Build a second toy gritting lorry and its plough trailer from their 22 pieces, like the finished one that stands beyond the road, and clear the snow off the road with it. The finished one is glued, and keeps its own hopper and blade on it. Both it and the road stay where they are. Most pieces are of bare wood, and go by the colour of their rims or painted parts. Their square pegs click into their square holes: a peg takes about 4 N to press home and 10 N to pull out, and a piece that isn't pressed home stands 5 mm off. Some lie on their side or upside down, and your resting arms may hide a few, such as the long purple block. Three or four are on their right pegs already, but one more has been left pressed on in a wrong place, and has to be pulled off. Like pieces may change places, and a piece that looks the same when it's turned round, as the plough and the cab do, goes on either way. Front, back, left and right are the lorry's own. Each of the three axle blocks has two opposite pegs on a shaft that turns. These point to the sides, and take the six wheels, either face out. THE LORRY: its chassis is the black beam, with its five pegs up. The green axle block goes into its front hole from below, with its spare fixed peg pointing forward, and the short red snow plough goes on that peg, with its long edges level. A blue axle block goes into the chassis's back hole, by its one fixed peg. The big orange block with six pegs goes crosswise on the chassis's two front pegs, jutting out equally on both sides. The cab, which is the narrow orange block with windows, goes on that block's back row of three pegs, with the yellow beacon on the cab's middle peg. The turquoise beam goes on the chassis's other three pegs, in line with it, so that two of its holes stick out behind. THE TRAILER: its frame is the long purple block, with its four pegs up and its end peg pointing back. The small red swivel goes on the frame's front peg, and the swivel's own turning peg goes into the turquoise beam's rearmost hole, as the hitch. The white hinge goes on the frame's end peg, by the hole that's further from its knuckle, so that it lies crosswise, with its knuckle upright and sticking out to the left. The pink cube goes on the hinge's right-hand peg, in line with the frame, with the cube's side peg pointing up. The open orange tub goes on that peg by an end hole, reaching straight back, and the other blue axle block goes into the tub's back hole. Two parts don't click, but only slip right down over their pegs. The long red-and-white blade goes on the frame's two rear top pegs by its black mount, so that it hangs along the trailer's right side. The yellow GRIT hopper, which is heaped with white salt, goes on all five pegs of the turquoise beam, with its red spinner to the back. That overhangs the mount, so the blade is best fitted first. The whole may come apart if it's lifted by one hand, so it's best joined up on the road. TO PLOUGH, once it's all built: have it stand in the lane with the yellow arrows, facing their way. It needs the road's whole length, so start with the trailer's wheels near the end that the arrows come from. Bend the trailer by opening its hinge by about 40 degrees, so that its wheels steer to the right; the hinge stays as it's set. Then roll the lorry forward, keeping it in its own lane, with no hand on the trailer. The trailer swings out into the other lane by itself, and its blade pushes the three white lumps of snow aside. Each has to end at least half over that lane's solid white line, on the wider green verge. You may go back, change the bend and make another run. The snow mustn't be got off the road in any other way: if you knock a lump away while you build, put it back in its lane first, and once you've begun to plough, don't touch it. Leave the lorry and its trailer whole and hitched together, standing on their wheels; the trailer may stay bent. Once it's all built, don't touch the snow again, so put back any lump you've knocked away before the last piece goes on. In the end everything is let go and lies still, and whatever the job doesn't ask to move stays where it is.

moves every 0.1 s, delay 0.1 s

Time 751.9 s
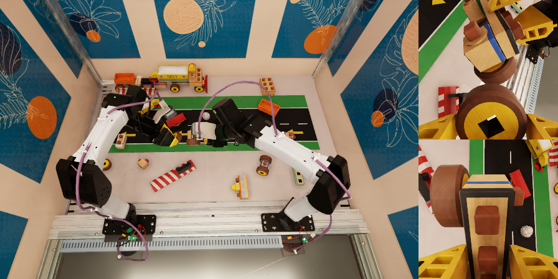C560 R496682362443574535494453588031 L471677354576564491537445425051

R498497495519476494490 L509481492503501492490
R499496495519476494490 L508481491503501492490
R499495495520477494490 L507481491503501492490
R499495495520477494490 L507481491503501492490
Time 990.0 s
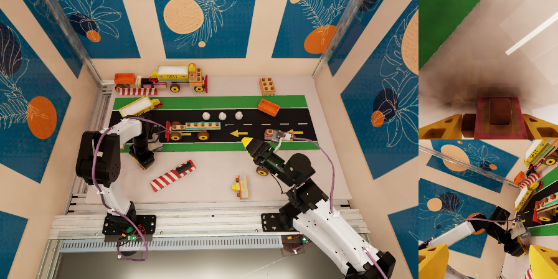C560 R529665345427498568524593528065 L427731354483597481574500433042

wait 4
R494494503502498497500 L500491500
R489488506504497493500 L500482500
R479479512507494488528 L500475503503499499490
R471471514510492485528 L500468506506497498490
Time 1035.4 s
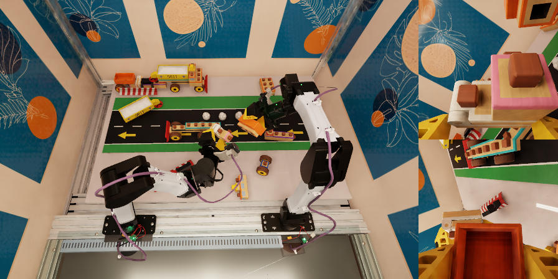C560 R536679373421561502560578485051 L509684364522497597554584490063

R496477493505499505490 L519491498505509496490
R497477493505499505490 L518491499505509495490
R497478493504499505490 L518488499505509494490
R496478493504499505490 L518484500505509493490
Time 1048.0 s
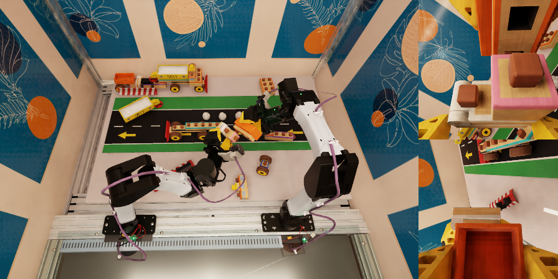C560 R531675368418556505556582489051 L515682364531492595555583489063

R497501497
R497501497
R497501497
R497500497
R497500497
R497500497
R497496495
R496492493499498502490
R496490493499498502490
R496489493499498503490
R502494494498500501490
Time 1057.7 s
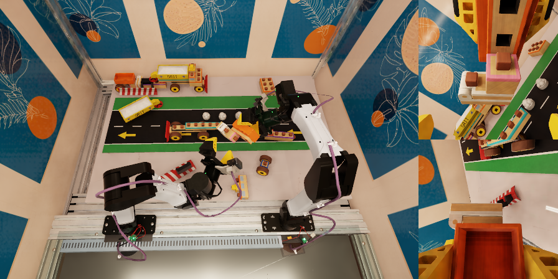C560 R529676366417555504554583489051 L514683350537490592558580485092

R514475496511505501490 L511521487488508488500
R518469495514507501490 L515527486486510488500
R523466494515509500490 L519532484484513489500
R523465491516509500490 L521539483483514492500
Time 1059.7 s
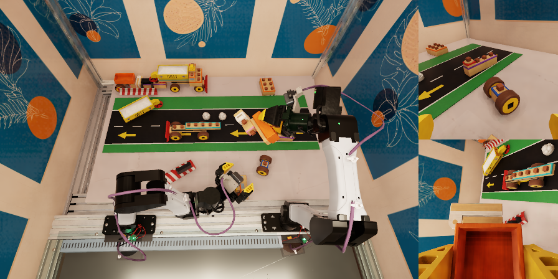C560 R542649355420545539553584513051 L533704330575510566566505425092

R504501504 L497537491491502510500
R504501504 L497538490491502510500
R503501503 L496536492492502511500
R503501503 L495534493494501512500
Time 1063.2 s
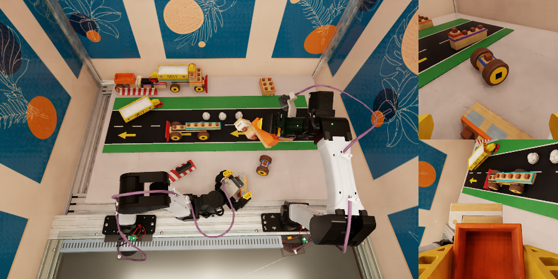C560 R544662358424552538564567537051 L533714327576523561563501422092

R499537506518482484490
R499536505518482484490
R499536503518481484490
R499536503517481485490
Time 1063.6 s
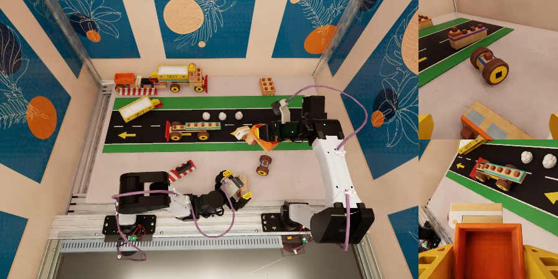C560 R544673359426558535566550556051 L533714327576524561563501422092

R500537502517480485490
R500537500516480485490
R499537498516479485490
R499536497516479486490
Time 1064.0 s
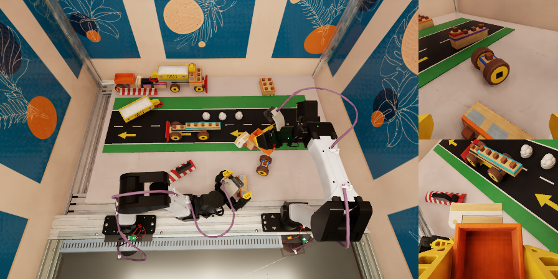C560 R544683358429563532561531573051 L532714327575524562563502422092

R499537496515478486490
R500537495515478487490
R500537494514479487490
R500535494512480489490
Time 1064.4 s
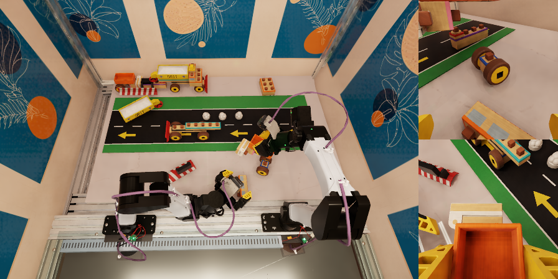C560 R545693357432568528548513587051 L532714327575523562563502422092

R499526495509485492490
R499523497506489494490
R498521497503492496490
R498521496501493497490
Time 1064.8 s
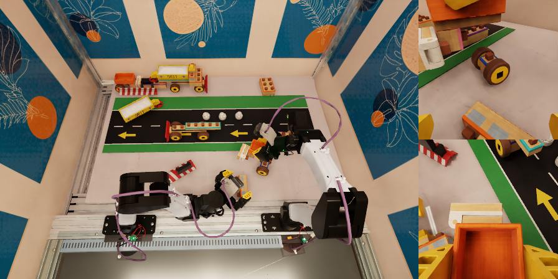C560 R545699356434570527539502592051 L532714327575523562563502422092

R498520496500495498490
R498515496499496499490
R498514496499496499490
R498514496499497499490
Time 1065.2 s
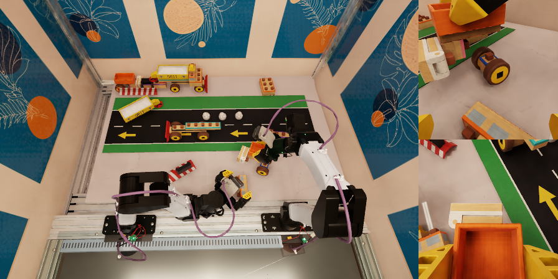C560 R545702356434570527537500593051 L532714327575523562563502422092

R498517495498497500490
R498516495497497500490
R498513496497497500490
R498511496497497500490
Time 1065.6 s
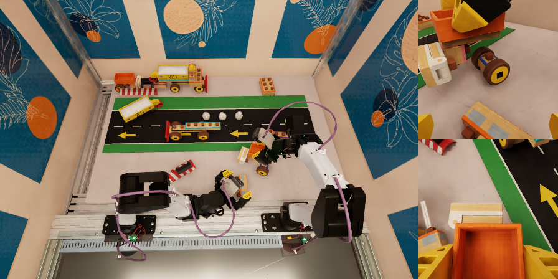C560 R545704357434571527537499593051 L532714327575523562563502422092

R498510495497498500490
R498510494497498500490
R498510494497498500490
R498509494497498500490
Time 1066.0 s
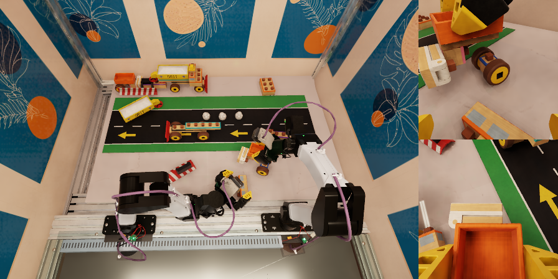C560 R545705357434571527537499593051 L533714327575523562563502422092

R498508494497498500490
R498508494496498500490
R498508494496498500490
R498507494497498500490
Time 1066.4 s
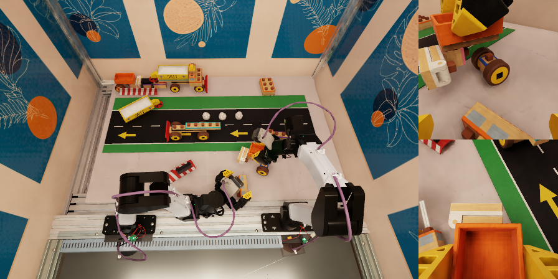C560 R545705357434571527537499593051 L533714327575523562563502422092

R498507494497498500490
R498506494497498500490
R498506495497498500490
R498505495497498500490
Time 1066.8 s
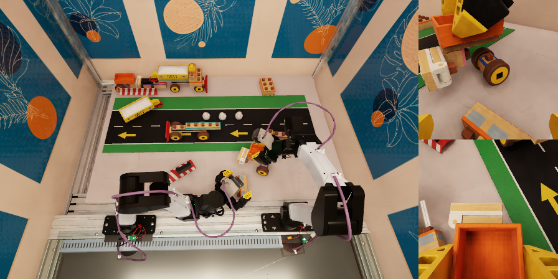C560 R545706357434571526536499593051 L533714327575523562563502422092

R498505495497498500490
R498505495497498500490
R498505495497498500490
R498505495497498500490
R498505495498498500490
R499503495
R499503495
R499502496
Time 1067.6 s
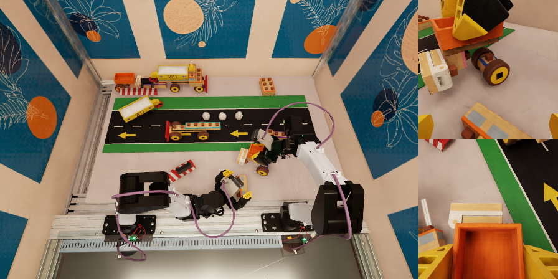C560 R545706356434571525535500594051 L533714327575523562563502422092

R499502496
R499502496
R499502496
R499502497
R500501497
R500501497
R500501497
R500501497
R500501497
R500505497497500500490
R500508498497501499490
R500509498497501499490
R500510499
R500510501
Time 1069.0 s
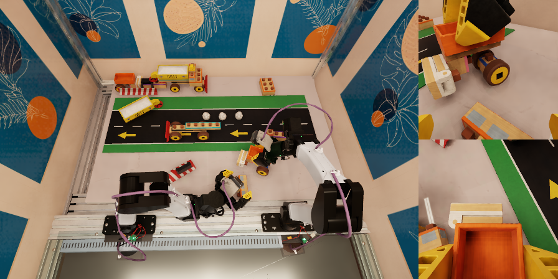C560 R545709355434572522535502594051 L533714327575523562563502422092

R500509503
R500506504
R500502506
R500500506
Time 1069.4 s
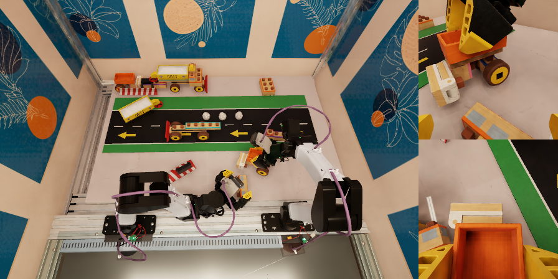C560 R545711354434572521534503594051 L533714327575523562563502422092

R500500505
R500500505
R500500505
R500500504
R501500504
R501500504
R500500504
R500500504
R501500504
R501500504
R501500504
R501500504
R501500505
R500500504
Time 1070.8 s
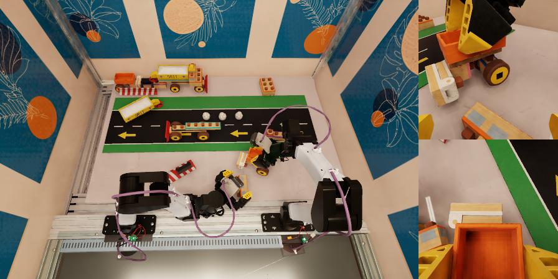C560 R545711355435572522534502594051 L533714327575523562563502422092

R500500503
R500501502
R500501502
hold
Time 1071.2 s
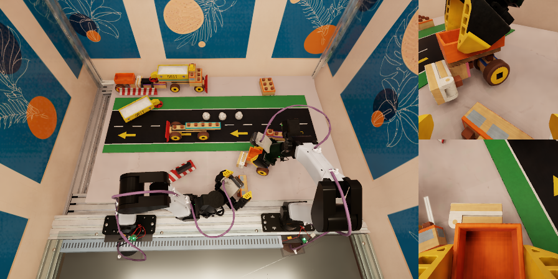C560 R545711355435572523535502594051 L533714327575523562563502422092

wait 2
R500503502
R500506501
R500507501
R500505501
R500501502
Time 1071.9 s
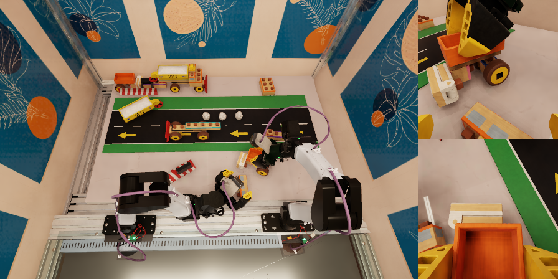C560 R545713355435573523535502594051 L533714327575523562563502422092

hold
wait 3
R500501501
R500503501
R500504500
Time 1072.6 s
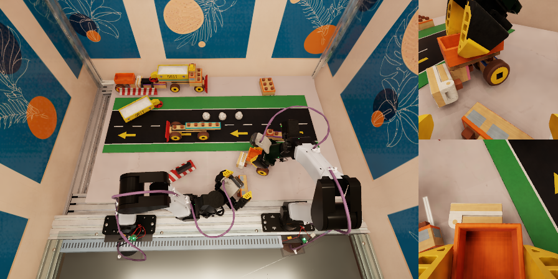C560 R545713356435572523535502594051 L533714327575523562563502422092

R500504500
R500504500
R500504500
R500503499
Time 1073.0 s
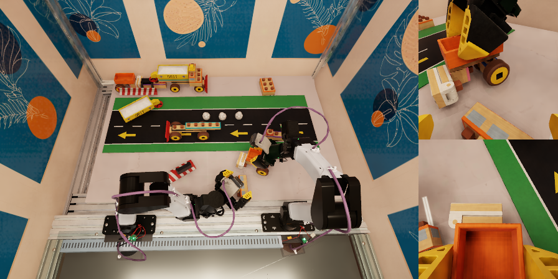C560 R545714356435572523535502594051 L533714327575523562563502422092

R500502500
hold
hold
R500506499498500499490
R500511498497501497490
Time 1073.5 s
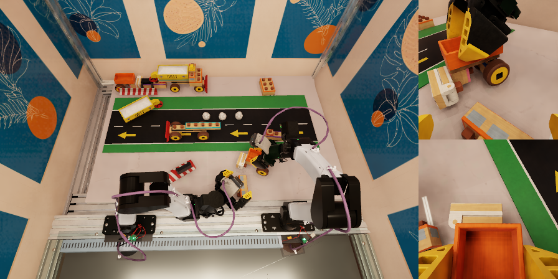C560 R545714356435572523535502593051 L533714327575523562563502422092

R501513495496501497490
R503514493495501496490
R506516490494501496490
R506518488492501495490
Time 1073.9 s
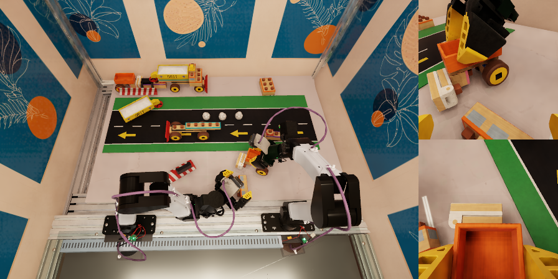C560 R544716356436573523536502593051 L533714327575523562563502422092

R507519486491501495490
R507518485491501495490
R507518486490501495490
R507518487489501496490
R506518487490501494490
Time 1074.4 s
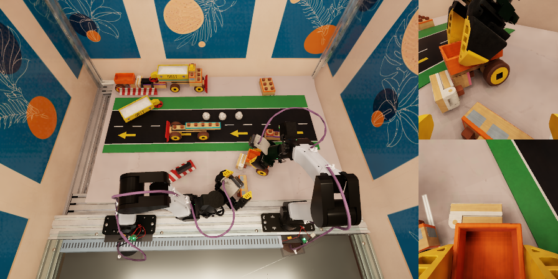C560 R545716356436574522536503593052 L533714327575523562563502422092

R506518487491501492490
R507517486493501493490
R508516485495502494490
R509514486494503497490
